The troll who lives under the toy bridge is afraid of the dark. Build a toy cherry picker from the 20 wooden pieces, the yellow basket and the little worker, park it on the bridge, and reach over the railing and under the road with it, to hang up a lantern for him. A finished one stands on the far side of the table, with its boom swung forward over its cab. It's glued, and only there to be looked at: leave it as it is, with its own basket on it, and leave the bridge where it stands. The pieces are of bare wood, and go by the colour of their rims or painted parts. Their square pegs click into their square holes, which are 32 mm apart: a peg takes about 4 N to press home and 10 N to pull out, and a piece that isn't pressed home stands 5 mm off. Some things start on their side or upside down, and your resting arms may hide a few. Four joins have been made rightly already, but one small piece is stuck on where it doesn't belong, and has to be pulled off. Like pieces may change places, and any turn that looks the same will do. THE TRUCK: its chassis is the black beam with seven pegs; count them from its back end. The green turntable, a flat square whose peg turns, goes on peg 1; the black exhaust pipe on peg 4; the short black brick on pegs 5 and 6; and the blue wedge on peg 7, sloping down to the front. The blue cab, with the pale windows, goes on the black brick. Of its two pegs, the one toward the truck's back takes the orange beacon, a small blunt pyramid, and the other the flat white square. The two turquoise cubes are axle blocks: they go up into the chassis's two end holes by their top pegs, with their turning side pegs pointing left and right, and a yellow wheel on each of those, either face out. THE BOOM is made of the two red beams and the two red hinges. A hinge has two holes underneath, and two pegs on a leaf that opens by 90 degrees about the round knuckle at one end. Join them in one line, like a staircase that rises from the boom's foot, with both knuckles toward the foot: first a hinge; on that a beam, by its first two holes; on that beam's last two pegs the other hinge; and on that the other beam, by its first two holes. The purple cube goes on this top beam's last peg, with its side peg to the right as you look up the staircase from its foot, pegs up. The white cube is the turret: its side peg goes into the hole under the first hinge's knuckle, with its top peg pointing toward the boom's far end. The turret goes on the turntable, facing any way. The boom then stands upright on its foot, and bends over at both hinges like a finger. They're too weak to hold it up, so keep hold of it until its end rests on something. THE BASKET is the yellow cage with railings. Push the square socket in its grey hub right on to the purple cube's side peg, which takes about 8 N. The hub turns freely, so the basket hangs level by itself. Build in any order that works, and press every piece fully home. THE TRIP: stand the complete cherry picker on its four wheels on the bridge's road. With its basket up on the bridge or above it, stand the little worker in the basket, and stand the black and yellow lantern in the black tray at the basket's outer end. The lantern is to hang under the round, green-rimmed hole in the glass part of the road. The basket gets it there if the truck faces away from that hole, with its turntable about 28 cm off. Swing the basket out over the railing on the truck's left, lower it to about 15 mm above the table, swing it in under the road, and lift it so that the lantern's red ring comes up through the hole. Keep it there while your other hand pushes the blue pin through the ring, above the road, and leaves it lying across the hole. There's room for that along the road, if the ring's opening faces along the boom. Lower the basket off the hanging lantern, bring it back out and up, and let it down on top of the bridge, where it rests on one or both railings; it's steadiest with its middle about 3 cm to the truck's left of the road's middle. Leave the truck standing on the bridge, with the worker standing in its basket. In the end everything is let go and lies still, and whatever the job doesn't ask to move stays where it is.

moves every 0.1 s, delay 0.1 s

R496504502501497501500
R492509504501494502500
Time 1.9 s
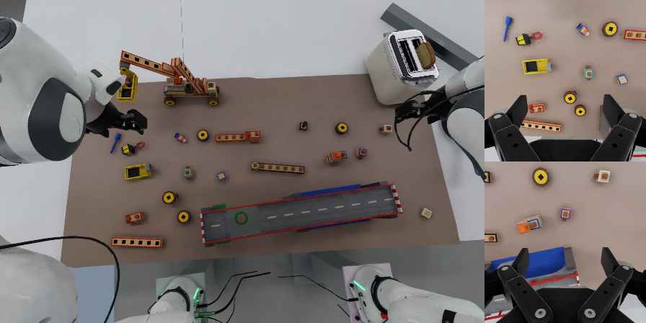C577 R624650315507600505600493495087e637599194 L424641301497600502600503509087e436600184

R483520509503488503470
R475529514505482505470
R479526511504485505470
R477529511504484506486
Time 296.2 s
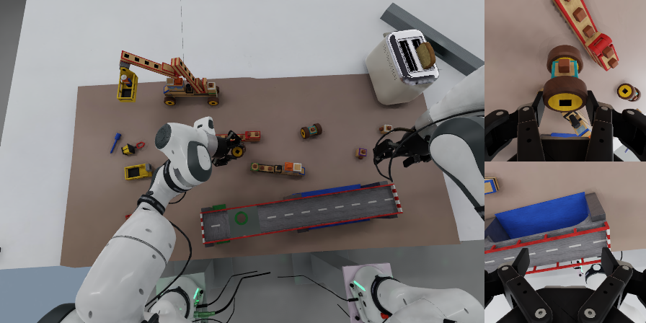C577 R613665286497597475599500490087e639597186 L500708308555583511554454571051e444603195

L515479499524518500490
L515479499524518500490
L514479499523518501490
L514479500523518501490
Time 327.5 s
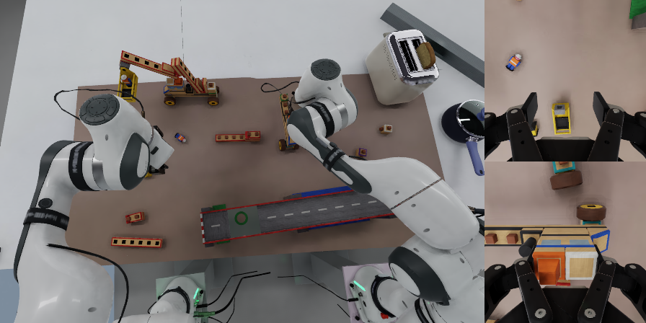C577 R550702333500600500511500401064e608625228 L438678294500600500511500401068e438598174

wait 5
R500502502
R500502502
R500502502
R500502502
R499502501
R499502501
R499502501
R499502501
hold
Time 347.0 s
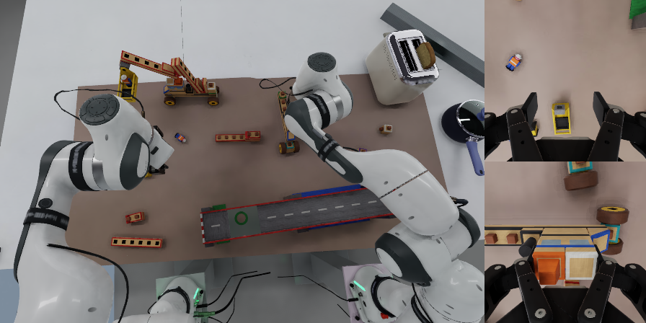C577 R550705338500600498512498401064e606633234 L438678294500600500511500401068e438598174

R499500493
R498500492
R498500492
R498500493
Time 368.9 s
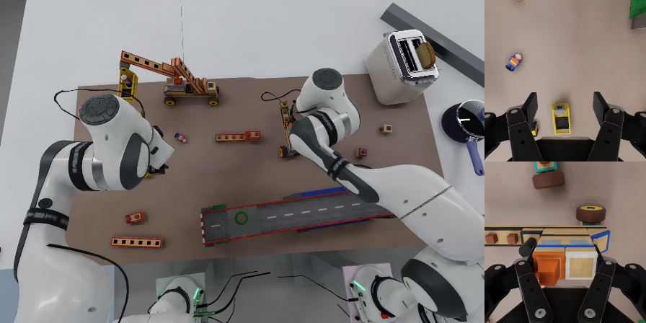C577 R551703326500600499514499401064e610619223 L438678294500600500511500401068e438598174

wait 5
R500500500
R500501499
hold
R500502499
R500502500
R500502500
R500502500
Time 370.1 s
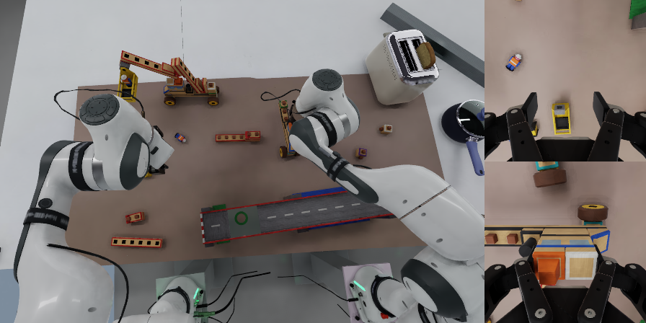C577 R551703326499600499514499401064e610619223 L438678294500600500511500401068e438598174

R500502500
R500502500
R500502500
R500502500
R500502500
R500502500
R500502500
R500502500
R500502500
R500502500
R500502500
R500502500
R500502500
R501502500
R501502500
R502502500
R502502500
R503502500
R503502500
R504502500
R504502500
R504502500
R504502500
R505502500
R505502500
R505502500
R505502500
R505502500
R505502500
R505502500
R505502500
R505502500
R505502500
R505502500
R506502500
R506502500
R507502500
R508502500
R508501499
R509501499
R509501499
R509501498
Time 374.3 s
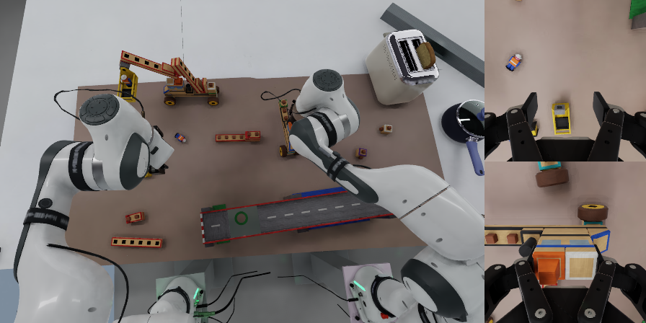C577 R551703327499600500514500401064e610619223 L438678294500600500511500401068e438598174

R509501498
R509501498
R509501497
R509501497
R509501497
R507500498
R504495500
R504494500
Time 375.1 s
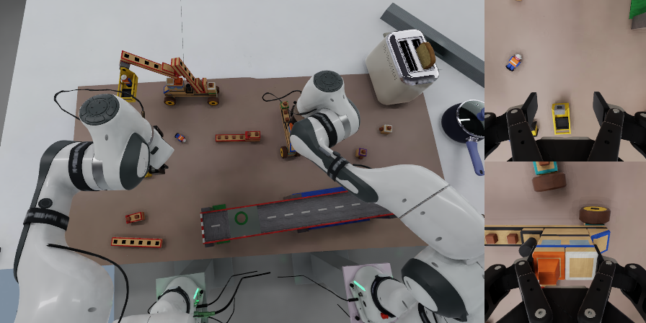C577 R552705326499600499513499401064e611619223 L438678294500600500511500401068e438598174

R503494500
R502495500
R500495500
R499496499
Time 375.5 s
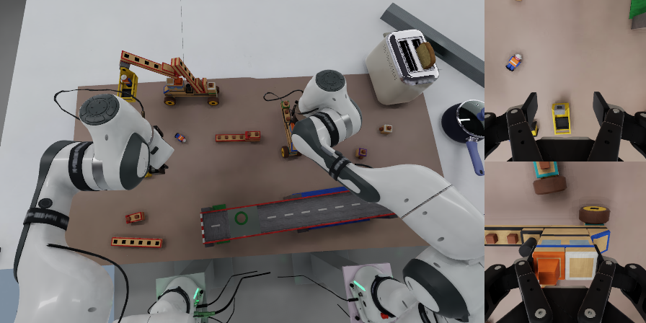C577 R553704326499600499514499401064e611619223 L438678294500600500511500401068e438598174

R499497499
R499498499
hold
hold
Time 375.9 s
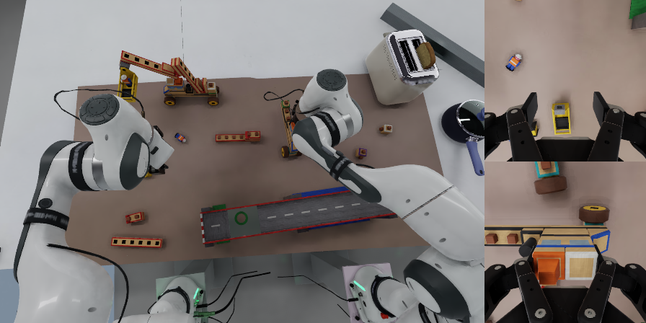C577 R553703326499600499514500401064e611618223 L438678294500600500511500401068e438598174

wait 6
R499500501501500499490
R499501501501499498490
hold
R500502501
R500504501
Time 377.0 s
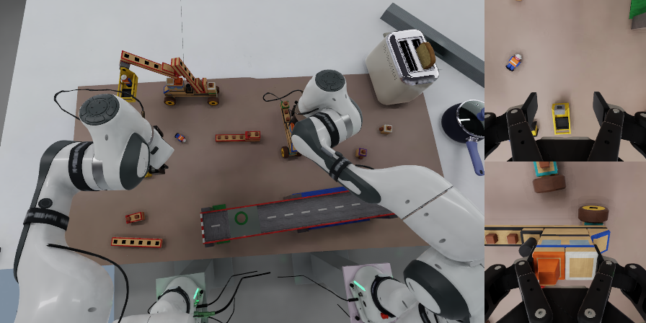C577 R553703326500600499515499401064e611618222 L438678294500600500511500401068e438598174

R501505502
R501506502
R501508502
R501510502
R501512502
R501513502
R501513503
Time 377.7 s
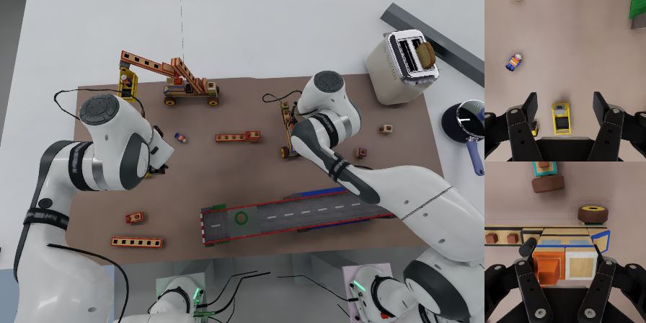C577 R553704325500600499515499401064e611618222 L438678294500600500511500401068e438598174

R501513504
R500512505
R500512505
R500513505
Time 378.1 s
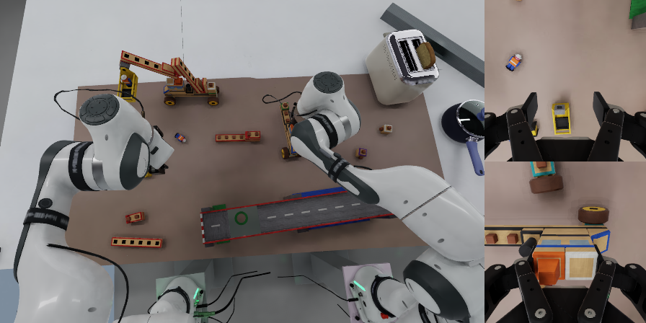C577 R553705325501600498515498401064e611618222 L438678294500600500511500401068e438598174

R500513505
R500513505
R500513505
R500513505
R500510504
R500505503
R501501503
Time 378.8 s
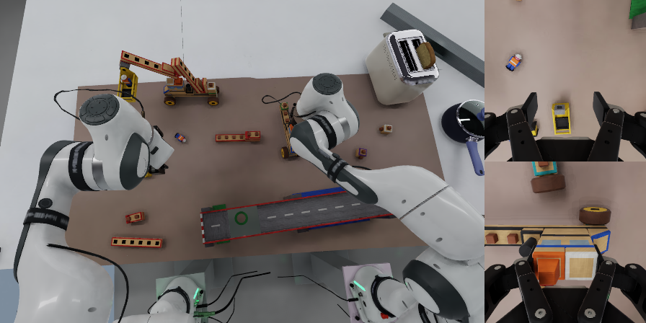C577 R553706325500600499515499401064e611619222 L438678294500600500511500401068e438598174

R501499503
R501499503
R501499503
R501499503
R501499503
R501499503
R501499503
R501499503
R501499503
R501499502
hold
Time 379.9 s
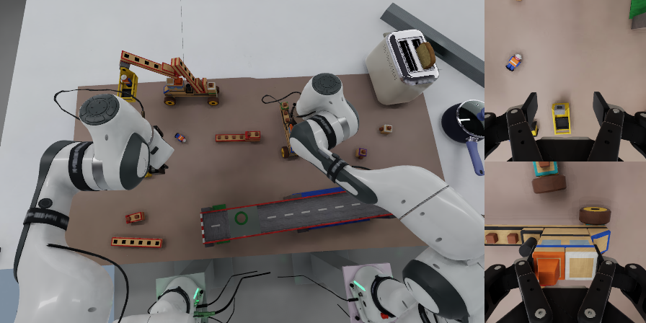C577 R553706326501600500515500401064e611619223 L438678294500600500511500401068e438598174

hold
hold
hold
hold
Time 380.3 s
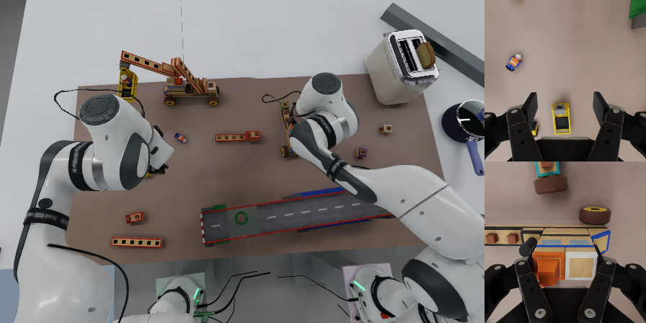C577 R553706326501600500515500401064e611619223 L438678294500600500511500401068e438598174

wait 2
R502495497
R504490496
R514484488500498500490
R523477481500497501490
R522477479500496501490
R530479470500495501490
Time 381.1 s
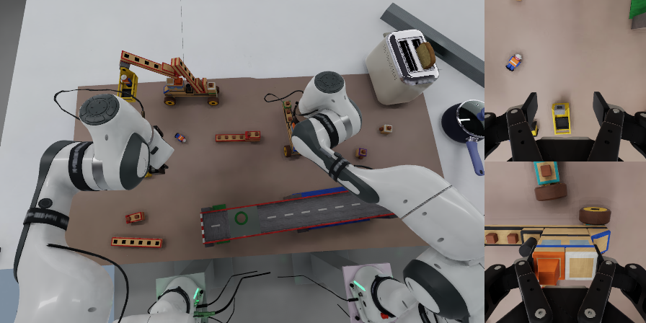C577 R556704326502600500515500401064e612618222 L438678294500600500511500401068e438598174

R536482464500494501490
R542486459500494502490
R533489466500495502490
R534491465501494503490
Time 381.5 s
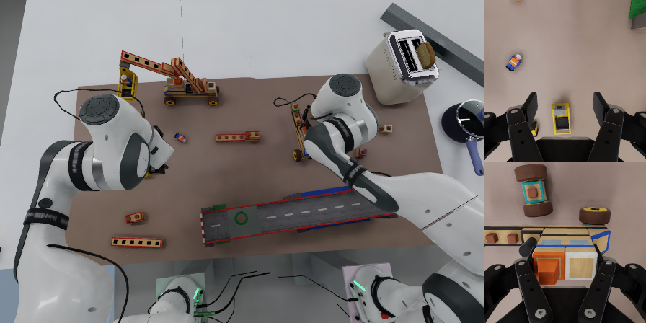C577 R565701320503600499518498402064e616612216 L438678294500600500511500401068e438598174

R535493464502494503490
R536495464502493502490
R531495468502494502490
R528495469502495503490
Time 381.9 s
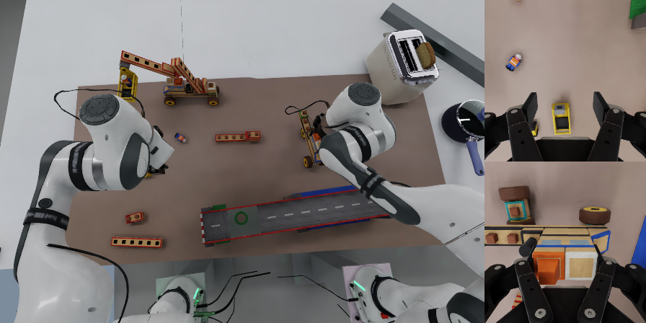C577 R574700313503600498522498402064e622606209 L438678294500600500511500401068e438598174

R524496472502495503490
R522497475502495503490
R519497477502496502490
R517497480502496502490
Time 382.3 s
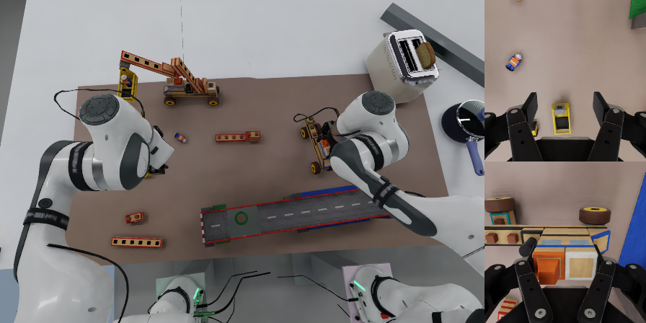C577 R580700309503600498524497403064e626603204 L438678294500600500511500401068e438598174

R514496482503496502490
R511496485503496503490
R510496486503497503490
R511497486502497503490
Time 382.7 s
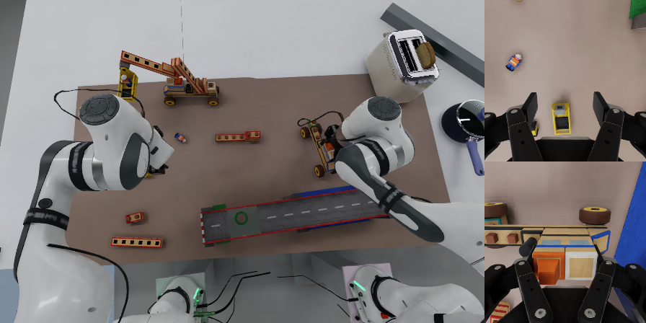C577 R584701305503600498526497403064e628602200 L438678294500600500511500401068e438598174

R511498486502497502490
R509498487502497502490
R507497489503497502490
R505496490503497503490
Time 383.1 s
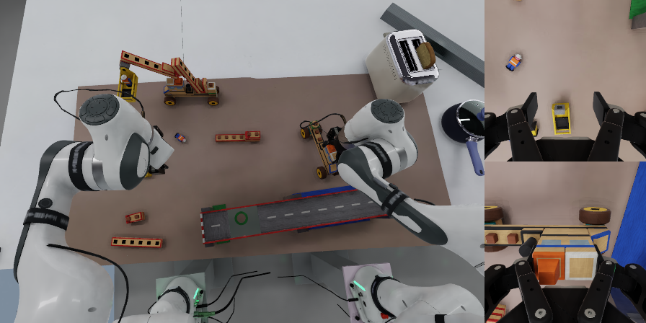C577 R586702304503600498526497404064e629601199 L438678294500600500511500401068e438598174

R504495491503498503490
R504494491502498503490
R504494491502498502490
R503494491502498502490
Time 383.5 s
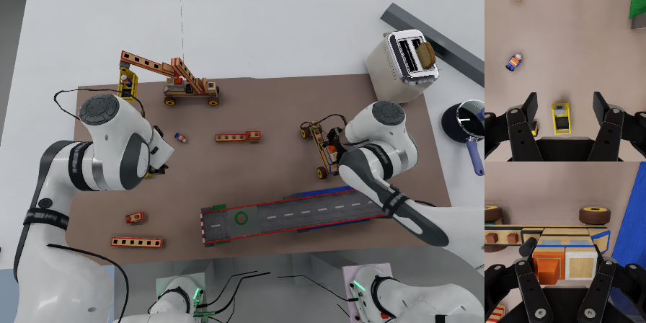C577 R586702304503600499527498404064e630601198 L438678294500600500511500401068e438598174

R502496492
R500499494
R499501497
R498502500
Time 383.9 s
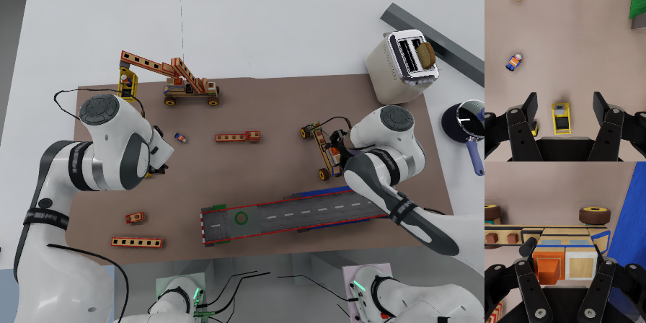C577 R588700301501600501529500404064e632599195 L438678294500600500511500401068e438598174

R498502503
R498502504
R498501504
R498501504
R498501503
R498501503
R498501503
R498501503
R498501503
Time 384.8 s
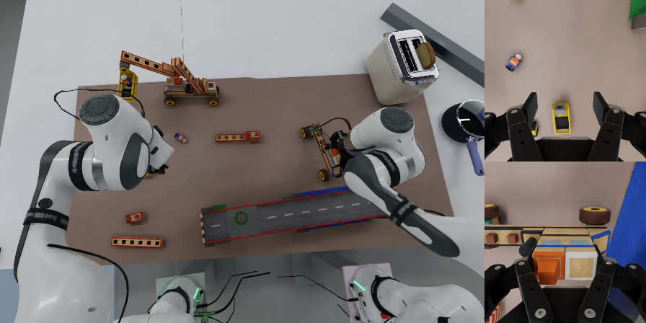C577 R587700301501600501529500404064e632599194 L438678294500600500511500401068e438598174

R498500503
R498500502
hold
hold
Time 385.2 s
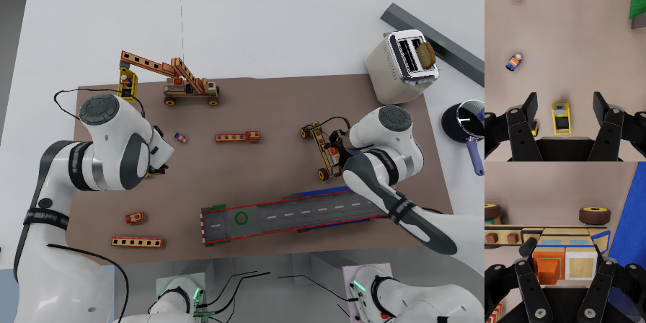C577 R587701302501600501529500404064e631600195 L438678294500600500511500401068e438598174

hold
R500499498
R500499498
R501501498
R501503498
R501504498
R502506498
R502506498
R502506498
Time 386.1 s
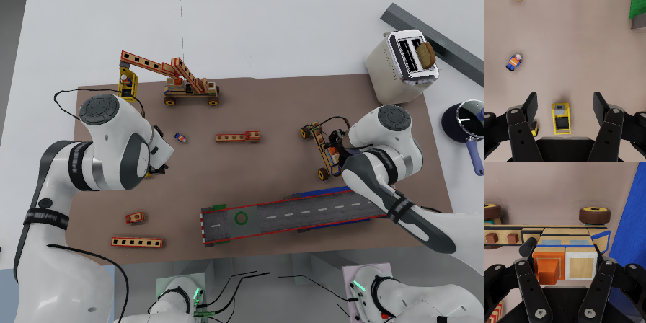C577 R587701302501600501529500404064e631600196 L438678294500600500511500401068e438598174

R501505498
R501504498
R500503498
R500503498
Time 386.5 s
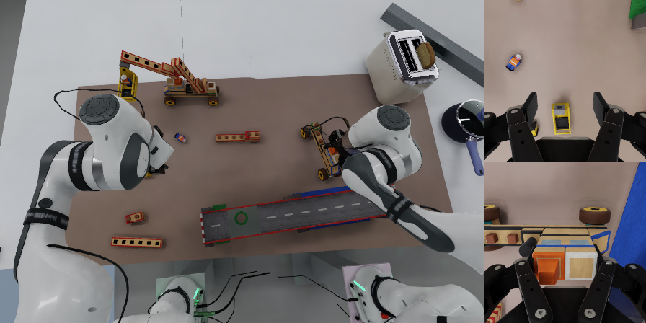C577 R587702302501600500529500404064e631600196 L438678294500600500511500401068e438598174

R501503498
R501503498
R501502498
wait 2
R501498499
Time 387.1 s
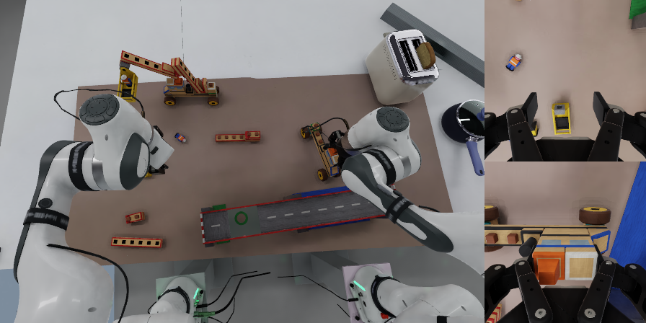C577 R587703302501600500529500404064e631600196 L438678294500600500511500401068e438598174

R501498499
R501498499
R500498499
R500498499
R500498499
R500498499
R500498499
R500498499
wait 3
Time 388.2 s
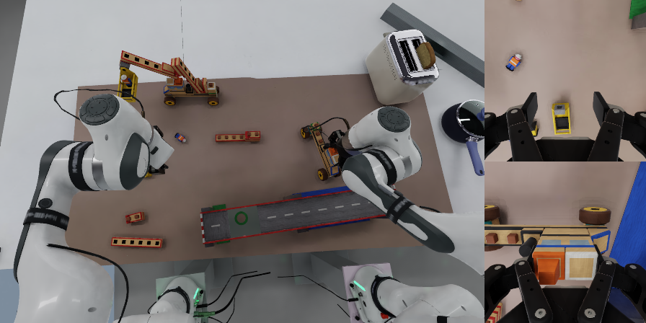C577 R587702302501600501529500404064e631600196 L438678294500600500511500401068e438598174

R501501498
hold
hold
hold
hold
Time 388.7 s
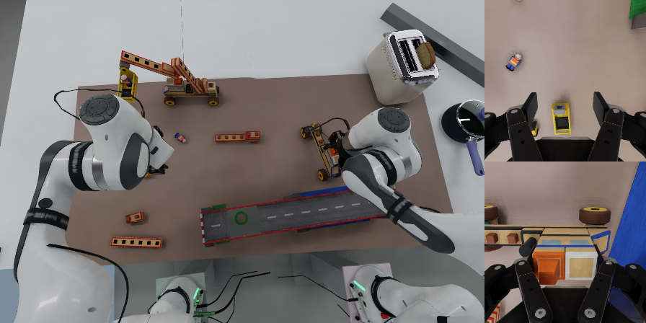C577 R587703301501600500529500404064e631600195 L438678294500600500511500401068e438598174

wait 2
R500501500
hold
R500502500
R500502501
R499502501
R499502501
R499503501
R499503502
R499503502
R499503502
R499504502
R499504502
R499503502
R499503501
R499503501
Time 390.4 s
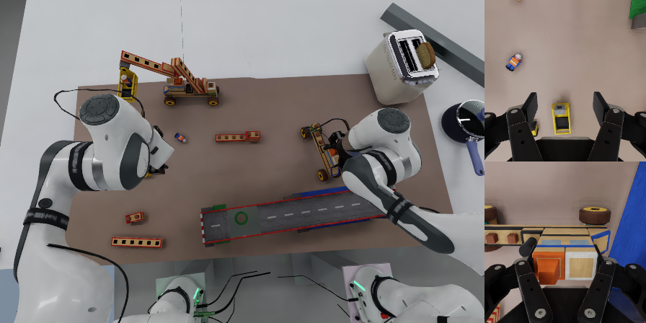C577 R588703301501600501529500404064e631600195 L438678294500600500511500401068e438598174

R499503501
R500502501
R500502501
R500502501
R500502501
R500502501
R500502501
R500502501
R500502501
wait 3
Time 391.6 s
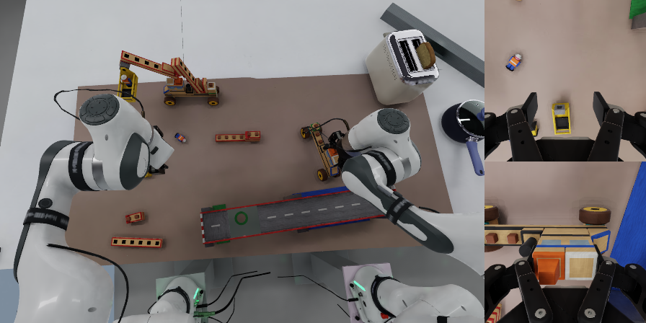C577 R587703302501600501529501404064e631600195 L438678294500600500511500401068e438598174

hold
hold
hold
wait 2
R499497501
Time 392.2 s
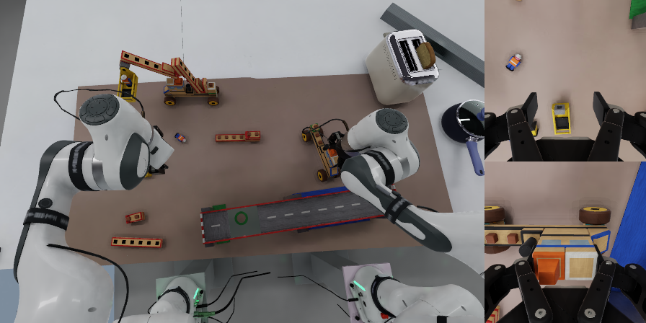C577 R587704301501600500529500404064e631600196 L438678294500600500511500401068e438598174

R500496500
R500497500
R500497500
R500496500
R500494500
R500493500
R500492500
R499492501
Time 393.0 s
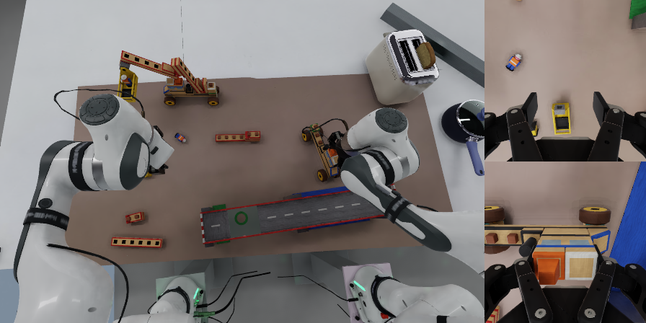C577 R588704301501600500529499404064e631600196 L438678294500600500511500401068e438598174

R499492502
R499493502
R499494502
R499494502
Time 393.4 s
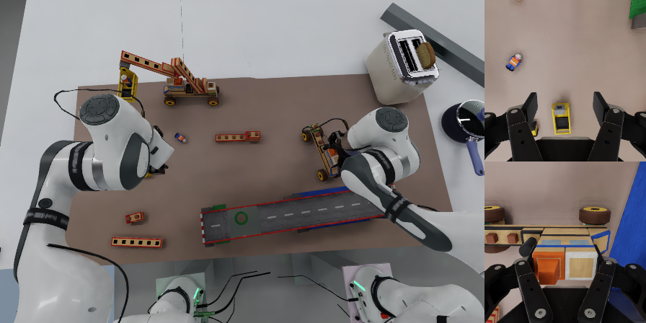C577 R587704301501600500529499404064e631600196 L438678294500600500511500401068e438598174

R499494502
R499495501
R499496500
R500498499
hold
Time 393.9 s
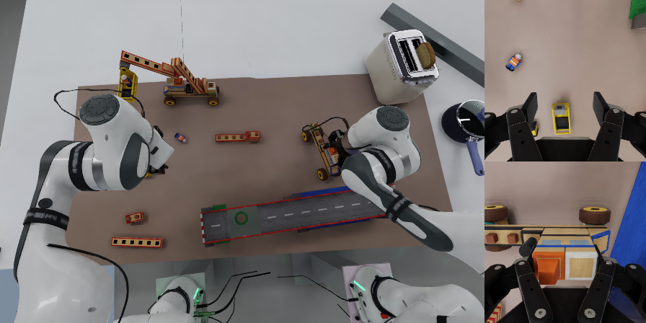C577 R587703302501600500529500404064e631600196 L438678294500600500511500401068e438598174

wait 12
R501500497
R502500495
R503499490
R504499487
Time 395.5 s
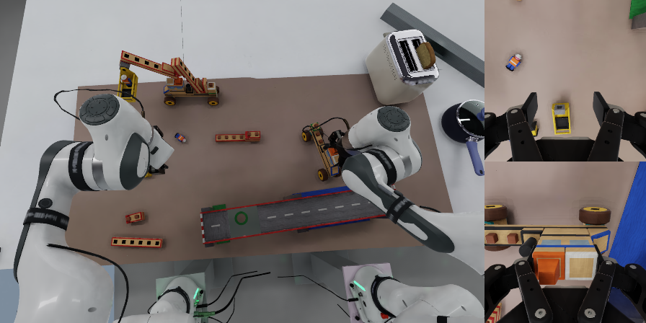C577 R587702302501600500529500404064e631600196 L438678294500600500511500401068e438598174

R504499489
R504499489
R504500491
R503501491
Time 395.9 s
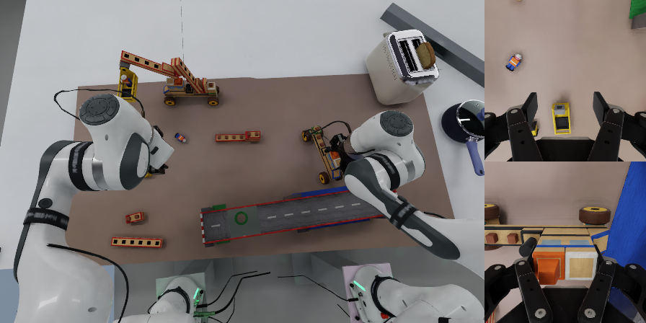C577 R588702298501600500529499404064e632599193 L438678294500600500511500401068e438598174

R502501494
R502501495
R502502495
R502503497
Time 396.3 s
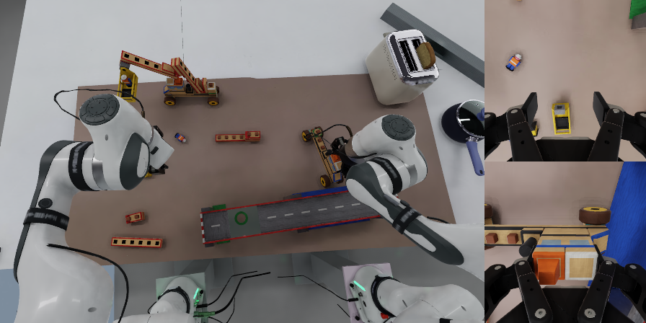C577 R589702295501600499529499404064e633598191 L438678294500600500511500401068e438598174

R501503499
R500503502
R500502503
R500501504
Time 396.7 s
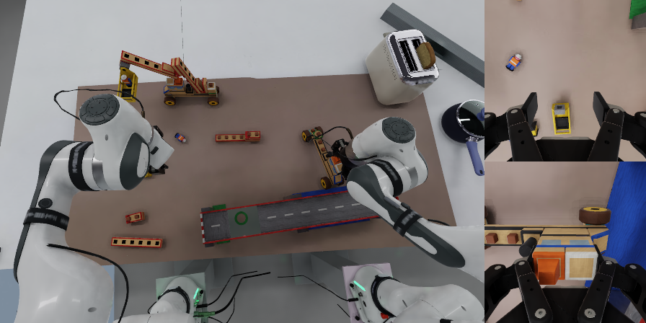C577 R589703294501600498530498404064e634598190 L438678294500600500511500401068e438598174

R499501504
R499500504
R500500503
R500500502
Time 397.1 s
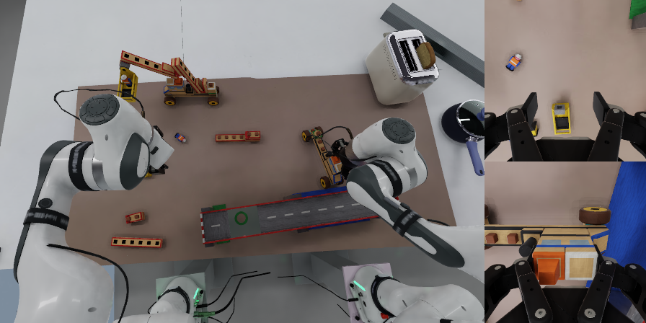C577 R589703294501600499529499404064e634598190 L438678294500600500511500401068e438598174

hold
hold
hold
hold
